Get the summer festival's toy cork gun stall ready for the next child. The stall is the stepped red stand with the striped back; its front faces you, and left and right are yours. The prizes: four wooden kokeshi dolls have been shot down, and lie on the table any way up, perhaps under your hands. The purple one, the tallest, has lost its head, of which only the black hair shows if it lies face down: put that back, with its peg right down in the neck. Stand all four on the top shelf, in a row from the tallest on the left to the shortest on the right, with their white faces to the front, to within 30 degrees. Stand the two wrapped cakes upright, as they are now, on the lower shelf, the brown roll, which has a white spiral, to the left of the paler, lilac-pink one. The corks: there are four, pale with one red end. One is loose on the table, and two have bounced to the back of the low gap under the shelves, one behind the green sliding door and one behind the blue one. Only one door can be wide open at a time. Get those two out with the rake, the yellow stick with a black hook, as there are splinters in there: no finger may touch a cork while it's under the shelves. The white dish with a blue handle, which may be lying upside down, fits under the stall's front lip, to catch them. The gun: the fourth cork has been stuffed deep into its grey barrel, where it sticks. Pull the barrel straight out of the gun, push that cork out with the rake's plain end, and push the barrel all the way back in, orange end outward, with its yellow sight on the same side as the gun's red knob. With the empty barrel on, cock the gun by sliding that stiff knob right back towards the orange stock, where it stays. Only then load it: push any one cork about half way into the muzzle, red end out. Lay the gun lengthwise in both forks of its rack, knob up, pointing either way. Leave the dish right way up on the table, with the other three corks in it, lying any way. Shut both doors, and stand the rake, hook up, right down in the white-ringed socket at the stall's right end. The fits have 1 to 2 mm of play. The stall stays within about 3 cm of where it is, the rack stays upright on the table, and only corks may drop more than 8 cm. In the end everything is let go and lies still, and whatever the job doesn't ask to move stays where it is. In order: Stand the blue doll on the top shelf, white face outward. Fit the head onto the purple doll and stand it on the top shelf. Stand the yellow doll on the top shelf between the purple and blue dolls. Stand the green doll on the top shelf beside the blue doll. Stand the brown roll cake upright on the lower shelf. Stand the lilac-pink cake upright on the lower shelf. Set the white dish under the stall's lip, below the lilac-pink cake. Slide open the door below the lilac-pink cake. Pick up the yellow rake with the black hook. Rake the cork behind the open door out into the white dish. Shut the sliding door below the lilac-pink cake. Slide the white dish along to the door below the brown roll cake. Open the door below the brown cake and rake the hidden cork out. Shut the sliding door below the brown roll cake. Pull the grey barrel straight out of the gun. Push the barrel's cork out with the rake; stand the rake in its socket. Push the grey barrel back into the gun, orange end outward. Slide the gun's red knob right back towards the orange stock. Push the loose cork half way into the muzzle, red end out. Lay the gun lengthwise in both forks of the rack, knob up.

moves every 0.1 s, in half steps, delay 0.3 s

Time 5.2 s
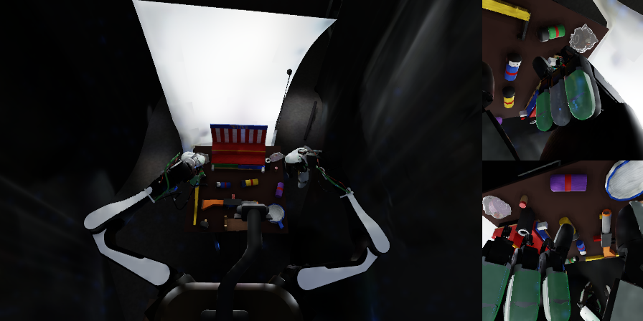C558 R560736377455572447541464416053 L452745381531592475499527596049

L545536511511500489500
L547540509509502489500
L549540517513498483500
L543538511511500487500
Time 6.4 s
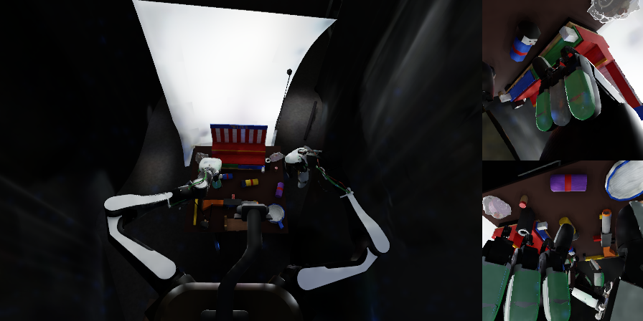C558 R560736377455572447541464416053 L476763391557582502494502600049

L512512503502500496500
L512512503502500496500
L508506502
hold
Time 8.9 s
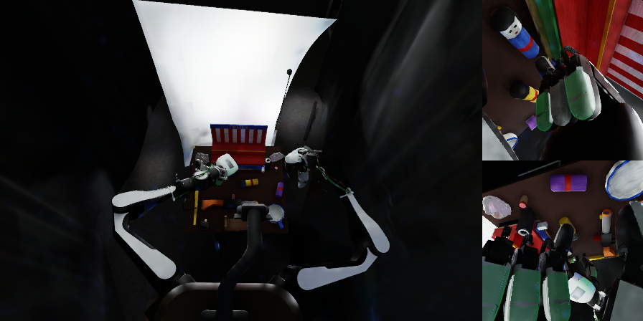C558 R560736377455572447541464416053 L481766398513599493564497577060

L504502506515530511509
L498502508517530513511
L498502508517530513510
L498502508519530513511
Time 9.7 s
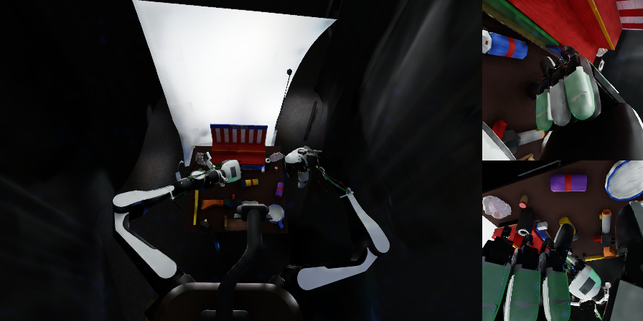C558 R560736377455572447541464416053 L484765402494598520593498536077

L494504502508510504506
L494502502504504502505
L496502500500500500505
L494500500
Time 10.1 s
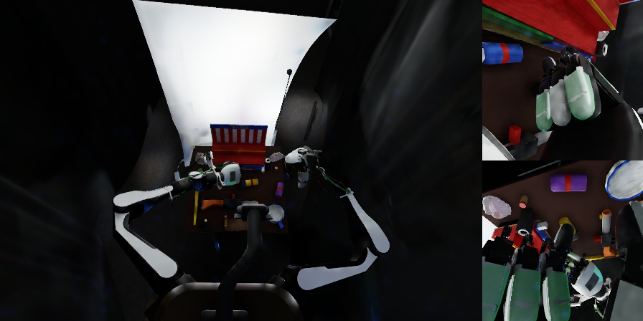C558 R560736377455572447541464416053 L485766403494594532598500520083

L496500500
L496500500
L496500500
L496500500
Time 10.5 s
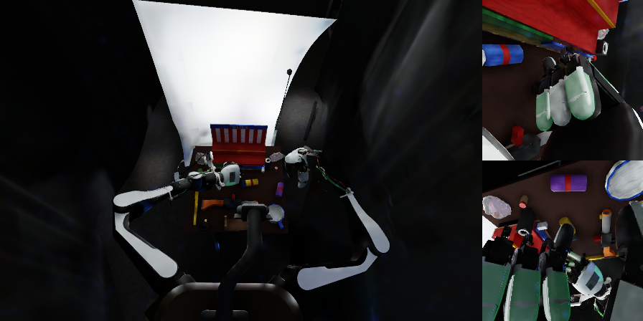C558 R560736377455572447541464416053 L485766403494594533598500519084

L496500502
L496500502
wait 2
L496504502
L496510504
L496524508
L499530510
L500528506
L506524504
L506522504
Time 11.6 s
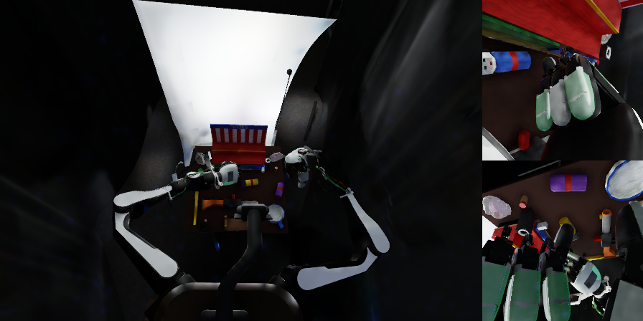C558 R560736377455572447541464416053 L482767405493594534598500520085

L504520504
L506518502498502498500
L506516502
L506516502
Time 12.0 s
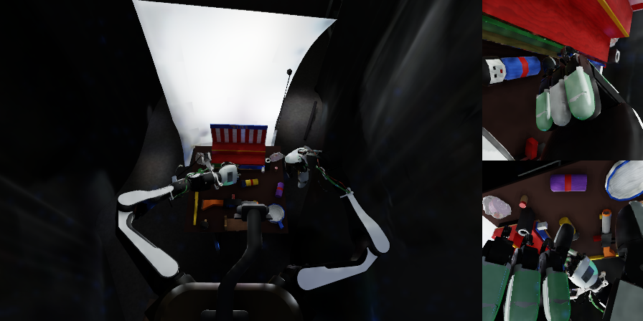C558 R560736377455572447541464416053 L481772406492594534598500521085

L504514502
L506510500500502500460
L506504500500502500460
L506502498500502500460
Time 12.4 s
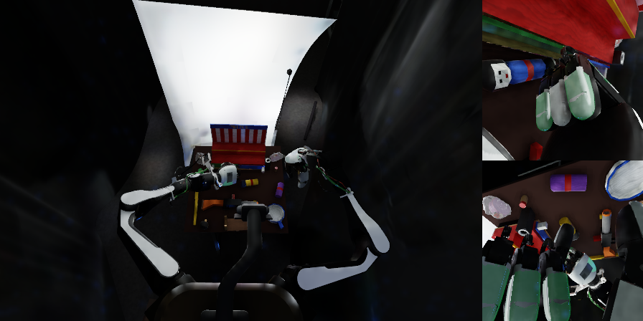C558 R560736377455572447541464416053 L481775407493594533598500520085

L506502498500502500460
L506502498500502500460
L504502498500500500460
L504502498
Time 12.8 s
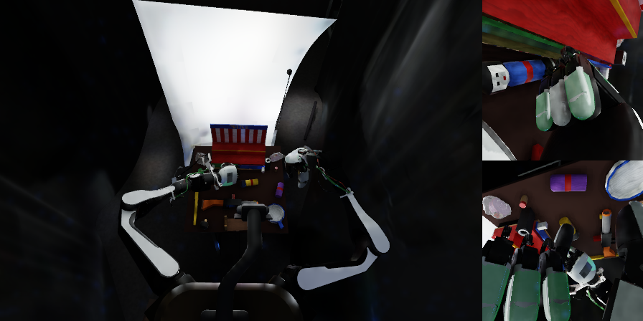C558 R560736377455572447541464416053 L481775408493594534598500520074

L506502498
L504502498
L504502498
L504502498
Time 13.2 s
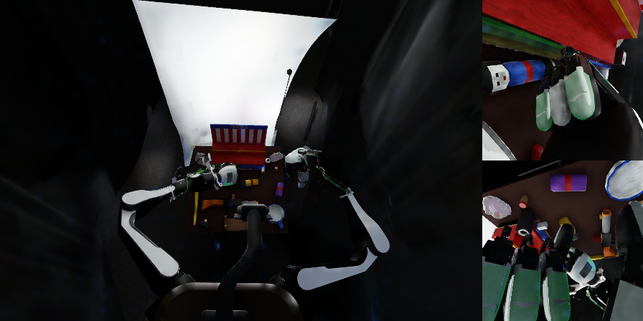C558 R560736377455572447541464416053 L481775408493594534598500520074

L506502498
L506502498
L506502498
L506502498
L506502498
L506502496
L504502496
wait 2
L499498490500508500490
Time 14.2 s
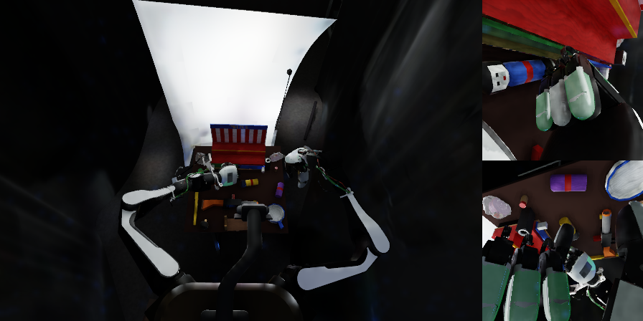C558 R560736377455572447541464416053 L482775408493594534598500520074

L499496480500514498490
L496494468500524498490
L492494462500528498490
L486494473502520500490
L485496481502516500490
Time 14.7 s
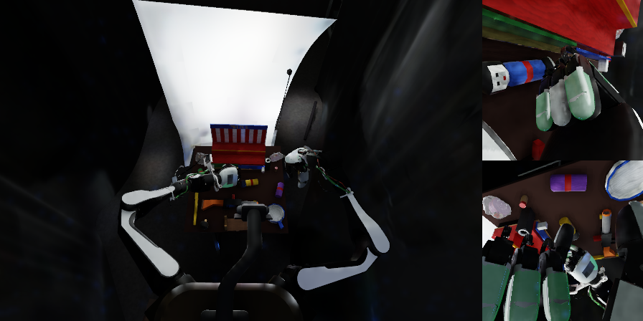C558 R560736377455572447541464416053 L483775405496594535599499512074

L489498483500514500490
L489498485500514500490
L489498487502512500490
L489498489502510500490
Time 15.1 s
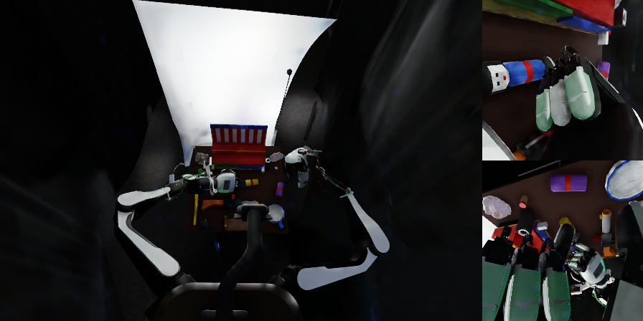C558 R560736377455572447541464416053 L483775399502594535600499497074

L489500491500508500490
L491504489500510500490
L492504492502506500490
L492502496500502500519
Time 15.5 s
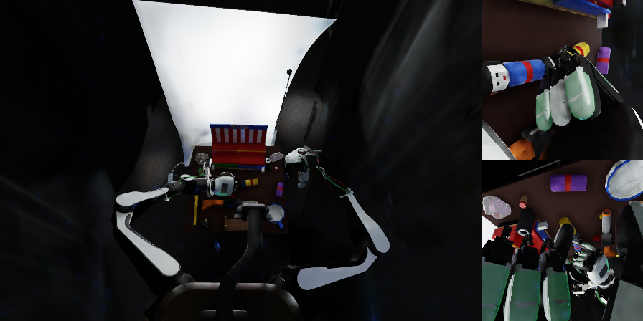C558 R560736377455572447541464416053 L483775395506594534599498489074

L492502498498500502519
L492502500498500502516
L494500502500500500510
L494498504502498500507
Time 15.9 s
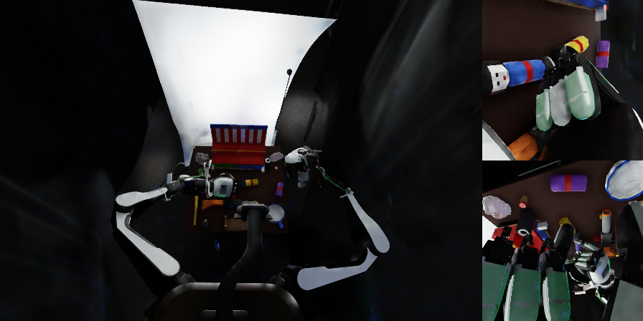C558 R560736377455572447541464416053 L483775394508593535599498485076

L496498502500500500505
hold
L496498502
L496498502
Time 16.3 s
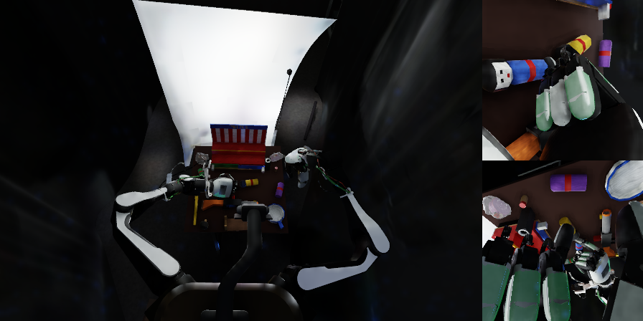C558 R560736377455572447541464416053 L482776394507594534599498485084

L496498502
L496496502
L496496502
L498496502
L498498502
L498498502
L498498502
L496496502
L496496502
L496496502
L496498502
L496498502
L498498502
L498498502
L498498502
L498498502
L498498502
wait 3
L497484484
L498468470
L500456460
L497452458
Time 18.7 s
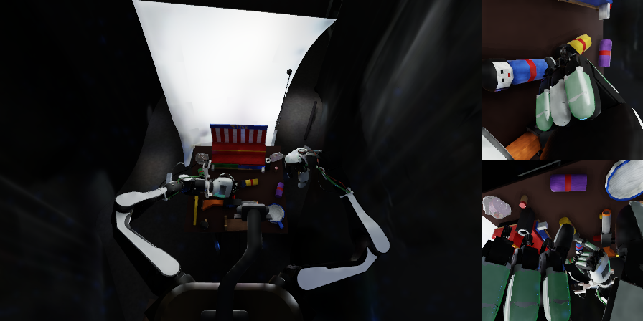C558 R560736377455572447541464416052 L482776394507594534599498485084

L495470476500494496500
L494486492498492494500
L496496502493484486496
L496500504491476481500
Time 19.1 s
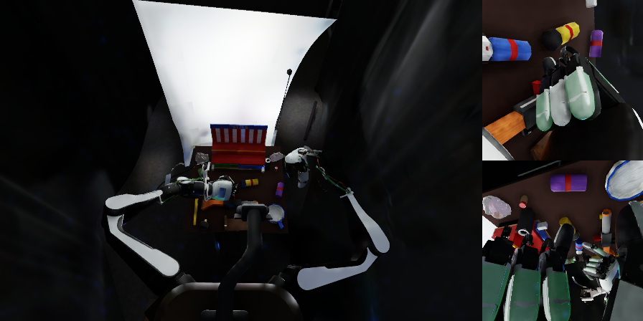C558 R560736377455572447541464416052 L482769387508594534599497485084

L496504500485472479500
L498506496485472479500
L500504498485472479495
L502506496483470479495
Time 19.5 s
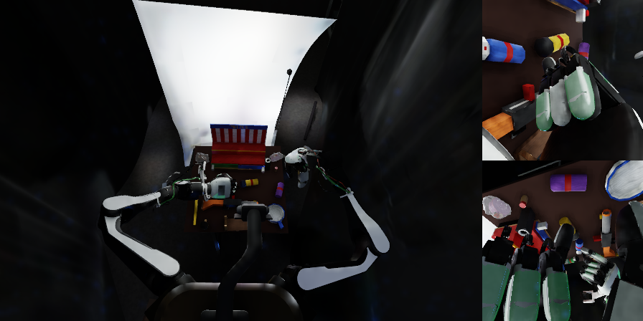C558 R560736377455572447541464416052 L482767388513594532599488495084

L504506496485470479492
L506506494483470479494
L508506494481470481492
L510502493483470481495
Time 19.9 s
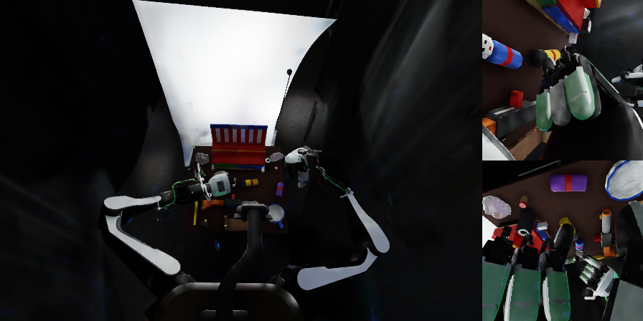C558 R560736377455572447541464416052 L481767389522594527594472521081

L511502491481472483493
L513504491479472483495
L514500495481470483493
L516498495479470483495
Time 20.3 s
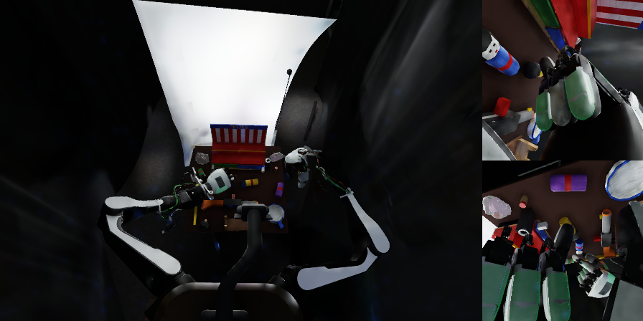C558 R560736377455572447541464416052 L479766391528593524581464545073

L518498495477470483493
L518496495477472485495
L518496495477472487493
L518496497477472487495
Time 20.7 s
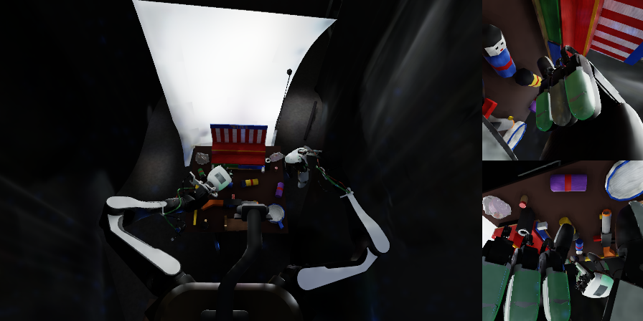C558 R560736377455572447541464416052 L479767391532593518565464568065

L518494499475474485493
L518494501473474488494
L516492503471476488492
L520492503471476486495
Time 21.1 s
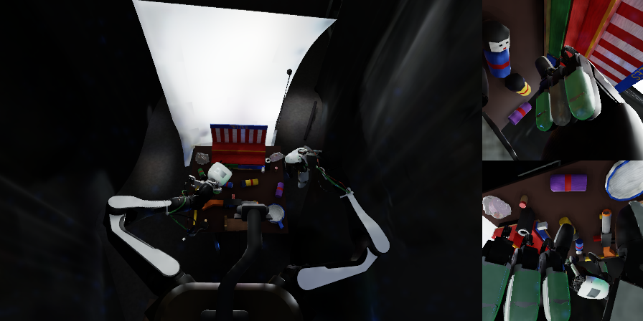C558 R560736377455572447541464416052 L480767391536593511545473585058

L516492505473478490494
L514492505473480490495
L514492505479486491495
L512494505488492493500
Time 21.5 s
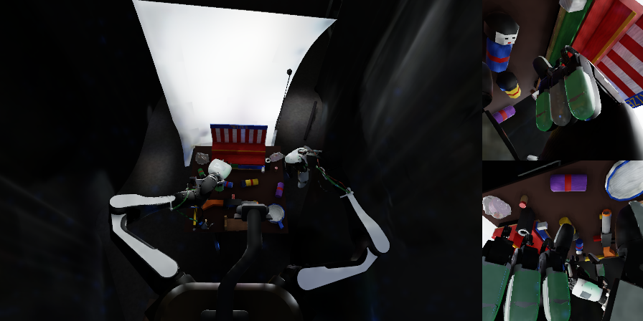C558 R560736377455572447541464416052 L481766391541591499527489596050

L510496503494496496500
L506500502
L508500500
L506500498
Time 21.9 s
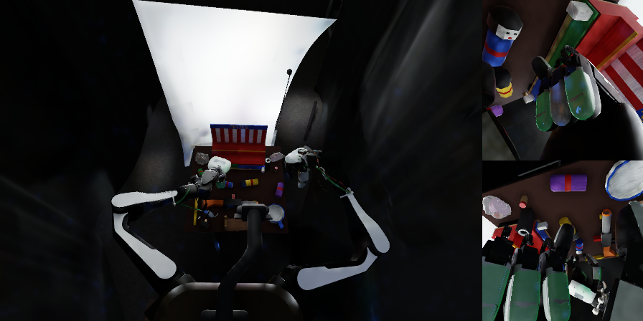C558 R560736377455572447541464416052 L482766392546589492518499598046

L506500498
L506500498
L506500498
L506500498
L506500498
L504500498
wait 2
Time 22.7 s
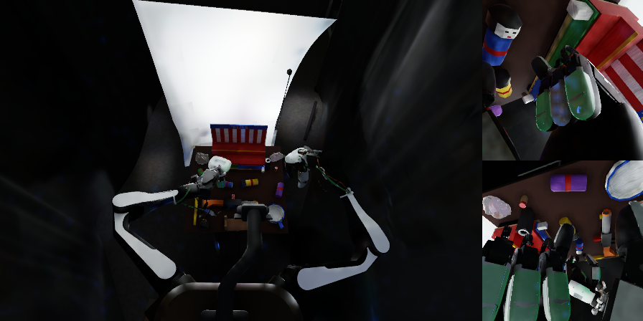C558 R560736377455572447541464416052 L482766392546589492517500598046

hold
L500506500
L500510500500502500500
L498524502
L498534502500504500500
L498532500
L498528500500504502500
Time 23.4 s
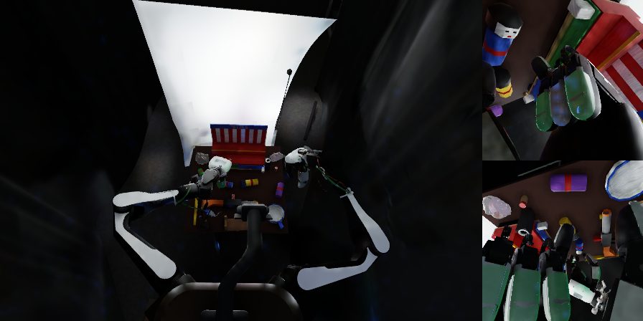C558 R560736377455572447541464416052 L482766393546588492518500598046

L498524500
L498522500498504502500
L498520500
L500518500
